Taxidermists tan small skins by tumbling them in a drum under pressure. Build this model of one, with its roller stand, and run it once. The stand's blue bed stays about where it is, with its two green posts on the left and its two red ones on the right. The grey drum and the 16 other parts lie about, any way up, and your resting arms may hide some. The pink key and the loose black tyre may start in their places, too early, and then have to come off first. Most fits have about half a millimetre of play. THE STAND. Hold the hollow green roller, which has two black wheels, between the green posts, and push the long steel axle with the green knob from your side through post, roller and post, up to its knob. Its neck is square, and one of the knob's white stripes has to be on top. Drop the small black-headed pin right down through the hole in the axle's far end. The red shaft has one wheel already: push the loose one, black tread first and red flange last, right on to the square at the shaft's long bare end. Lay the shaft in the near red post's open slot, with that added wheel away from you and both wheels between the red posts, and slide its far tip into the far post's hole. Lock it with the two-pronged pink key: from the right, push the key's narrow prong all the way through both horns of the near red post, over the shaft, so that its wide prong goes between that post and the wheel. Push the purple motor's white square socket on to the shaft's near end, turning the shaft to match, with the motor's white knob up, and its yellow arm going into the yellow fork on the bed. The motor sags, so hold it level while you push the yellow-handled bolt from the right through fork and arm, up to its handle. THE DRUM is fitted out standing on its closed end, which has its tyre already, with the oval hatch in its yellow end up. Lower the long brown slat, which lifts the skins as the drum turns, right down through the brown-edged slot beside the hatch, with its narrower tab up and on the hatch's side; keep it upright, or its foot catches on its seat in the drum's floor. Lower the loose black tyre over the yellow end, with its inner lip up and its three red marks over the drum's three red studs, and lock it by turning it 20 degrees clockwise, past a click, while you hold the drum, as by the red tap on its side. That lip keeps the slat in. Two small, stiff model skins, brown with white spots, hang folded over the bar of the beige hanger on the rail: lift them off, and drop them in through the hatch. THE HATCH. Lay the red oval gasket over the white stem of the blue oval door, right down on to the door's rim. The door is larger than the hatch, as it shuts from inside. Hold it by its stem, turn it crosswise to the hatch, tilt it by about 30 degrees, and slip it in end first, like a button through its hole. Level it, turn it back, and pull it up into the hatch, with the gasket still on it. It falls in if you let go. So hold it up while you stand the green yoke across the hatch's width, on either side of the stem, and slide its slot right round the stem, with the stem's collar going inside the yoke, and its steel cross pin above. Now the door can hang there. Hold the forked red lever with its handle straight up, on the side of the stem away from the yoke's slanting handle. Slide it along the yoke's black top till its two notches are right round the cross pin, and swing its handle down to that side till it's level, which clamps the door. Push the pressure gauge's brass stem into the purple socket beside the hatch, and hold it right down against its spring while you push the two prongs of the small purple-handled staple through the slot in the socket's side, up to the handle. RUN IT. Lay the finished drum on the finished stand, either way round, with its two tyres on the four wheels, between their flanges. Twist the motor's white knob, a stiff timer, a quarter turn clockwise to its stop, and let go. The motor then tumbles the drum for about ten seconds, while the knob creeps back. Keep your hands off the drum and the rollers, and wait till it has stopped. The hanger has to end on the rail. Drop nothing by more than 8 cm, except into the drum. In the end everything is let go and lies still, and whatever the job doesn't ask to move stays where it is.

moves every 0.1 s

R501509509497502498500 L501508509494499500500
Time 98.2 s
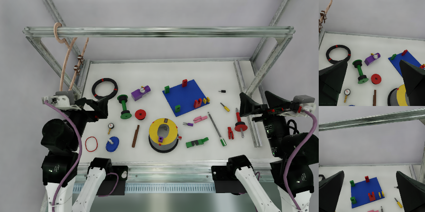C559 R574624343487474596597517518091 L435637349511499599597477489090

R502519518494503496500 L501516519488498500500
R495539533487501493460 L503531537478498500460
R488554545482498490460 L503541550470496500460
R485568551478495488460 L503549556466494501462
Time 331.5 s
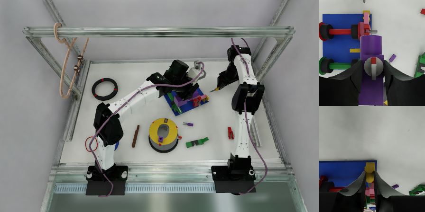C559 R582722416499600499541499409014 L534686383567566534545500411034

R515537520507500502490 L565506481500500493490
R507533513506500502490 L552523496501499494490
R503529506505500502490 L545531509503499493490
R498512502505501502490 L534533520505498493490
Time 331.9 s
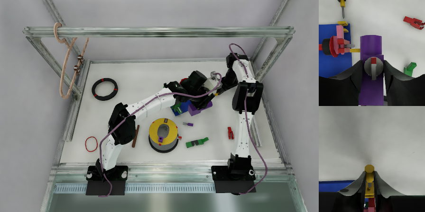C559 R584736416499600495541496409014 L550697377568567528541496409034

R494502497504501502490 L528533523505497493490
R496490501505501502490 L522531520505497494490
R496486503505501502490 L517532516504498496490
R497486507506501502490 L514531514503498498490
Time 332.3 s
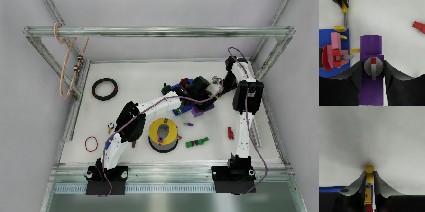C559 R583739414499600494541495409014 L556710381569566530542497409034

R497486507506501502490 L513528512502498499490
R497486507506501502490 L519522514502498500490
R497486506505501502490 L526514517
R497486506505501501490 L529503520503498497490
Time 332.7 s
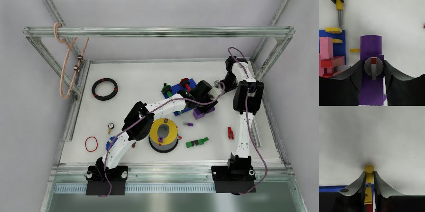C559 R583738414498600496541497409014 L560721384567569529543497410034

R498487506504501501490 L525498516503499496490
R499490504503501501490 L513495515502499497490
R499495502 L505494516503499497490
L501493512502499498490
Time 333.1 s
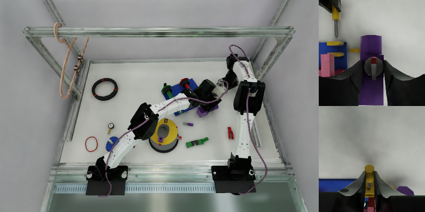C559 R582735415497600499541501409014 L565722388567567530543497410034

R500502500 L501491509502500498490
R501502500 L501490508502500498490
R501502500 L500491508502500498490
R501502500 L499492508502500498490
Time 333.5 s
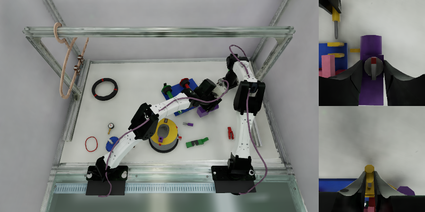C559 R582735415497600499541501409014 L565722388567568530543497410034

R501502500 L500492507502500498490
R501502500 L500492507502500497490
R501502500 L501493506502500497490
R501502500 L502494503502500498490
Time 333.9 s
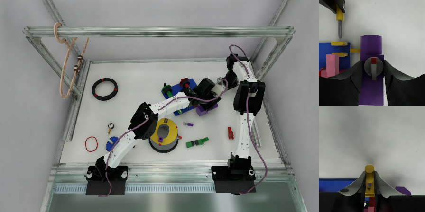C559 R582735415497600499541501409014 L565722390567567531544497410034

R501502500 L503494501502501498490
L503494500
R501502499 L503495499
R501503498 L502496499
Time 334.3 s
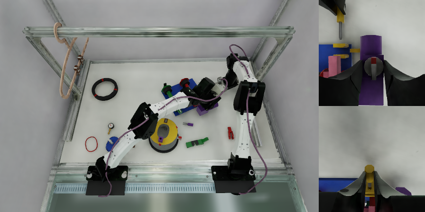C559 R582734416497600500541501409014 L565721390568566531544497410034

R501503498 L501497499
R500503498 L500498498
R501503498 L500498498
R500503498 L500499498
R501503498 L499499499
R500503498 L499499499
R500503498 L499499499
R501503499 L499499499
R501503499
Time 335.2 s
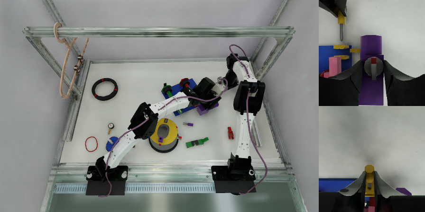C559 R582735416497600500541501409014 L565721390569566531544498410034

R500502499 L499499499
L499498499
L499498499
L499497500
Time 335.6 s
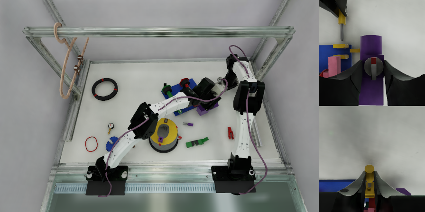C559 R582736415497600499541500409014 L565721390568566531544497410034

L499497500
L499496500
L500496500
L500496500
L500496500
L500497500
L500498500
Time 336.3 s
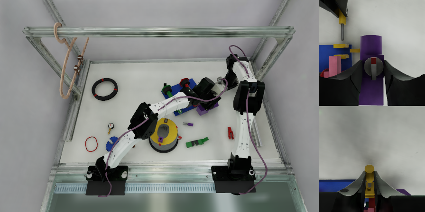C559 R582736415497600499541500409014 L565720390569566531544497410034

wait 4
L499501502
L497500504501500500490
L496500505
L496499505502500499490
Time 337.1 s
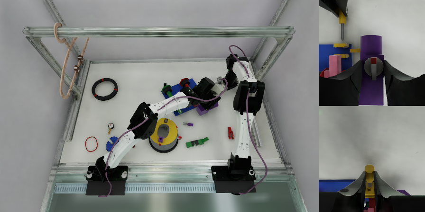C559 R582736415497600499541500409014 L565721390568566531544497410034

L497497506
L499495506
L501493508503500498490
L502493508503500498490
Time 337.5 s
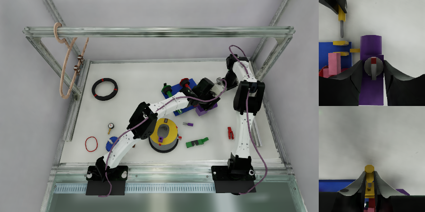C559 R582736415497600499541500409014 L564721390568567531543498410034

L501494507502500498490
L501494507502499498490
L501494507502499498490
L502495505
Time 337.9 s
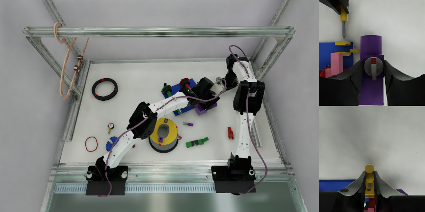C559 R582736415497600499541500409014 L563721390568566532544498410034

L502495504
L502495503
L502496503
L501496503
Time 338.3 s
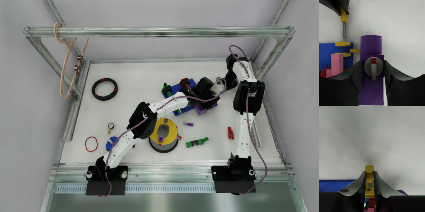C559 R582736415497600499541500409014 L564721391568566532544498410034

L501496503
L501497503
L501497502
L501497502
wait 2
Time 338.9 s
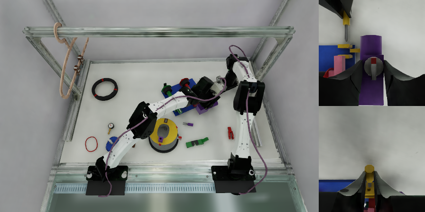C559 R582736415497600499541500409014 L564720391569564533544499410034

hold
L498501501
L497500504
L497501504
L497501503
L497503504
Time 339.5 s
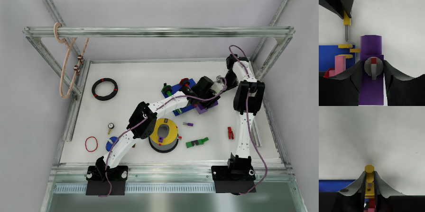C559 R582736415497600499541500409014 L564719391569564532544498410034

L497503504
L497503504
L497502504
L497503504
L497503504
L498502503
L498503503
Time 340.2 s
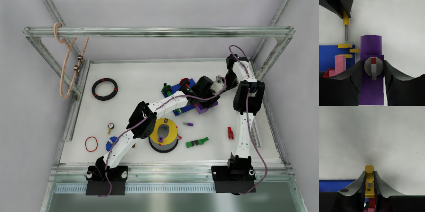C559 R582736415497600499541500409014 L564719391570565532543498410034

L499502503
L498505504
L497507506
L497507506500499501490
L497507507
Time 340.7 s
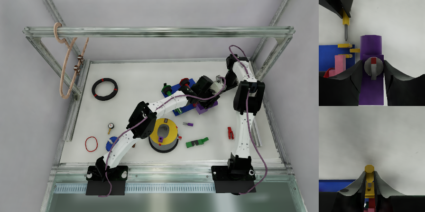C559 R582736415497600499541500409014 L564719391570565531543497410034

L496506509
L495506511
L494506514
L493506516
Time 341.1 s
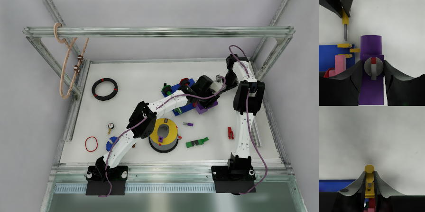C559 R582736415497600499541500409014 L564719392570565529542496409034

L492504518503498501490
L492502519504498501490
L492502520504497501490
L492502520505497501490
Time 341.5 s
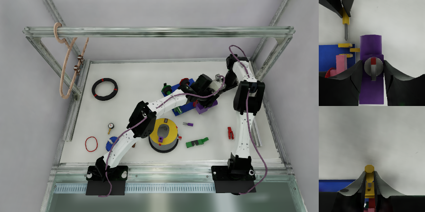C559 R582736415497600499541500409014 L563719392570565528542495409034

L492502521505497501490
L491502522506496501490
L491502523506496501490
L491502523506496502490
L491502522506496501490
L492503520505497501490
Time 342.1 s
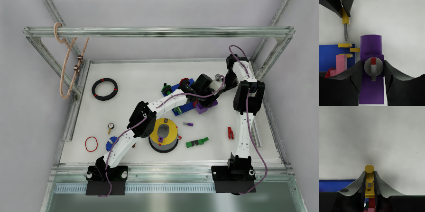C559 R582736415497600499541500409014 L563719392570566528541494409034

L494503517505497501490
L494503516505497501490
L494503517505497501490
L494503517505497501490
L494503517505497501490
L494503517505497501490
L494503517505497501490
L494503516505497501490
L494503516505497501490
L494503516504497501490
L496504512504498503490
L498504509503498504490
L500505506503498506490
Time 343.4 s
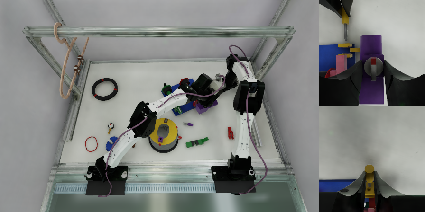C559 R582735415497600499541500409014 L563719392570566527541494409034

L501505503503498506490
L501505502503498506490
L501505500504498506490
L503505497503498507490
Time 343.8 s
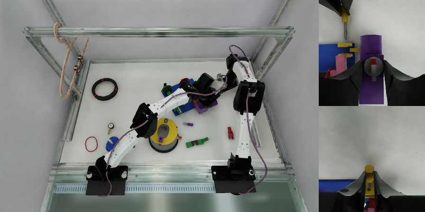C559 R582735415497600499541500409014 L564719392567569527542494409034

L503505496503499507490
L503504496503499505490
L502503495503500504490
L502503496503500503490
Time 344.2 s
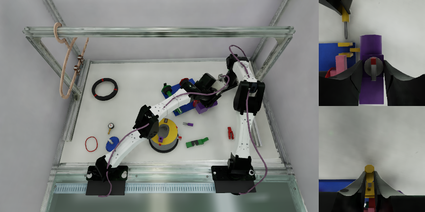C559 R582735415497600499541500409014 L564720392565571528543497410034

L502503496502500502490
L502503497502500503490
L502503498501500504490
L502502498501500504490
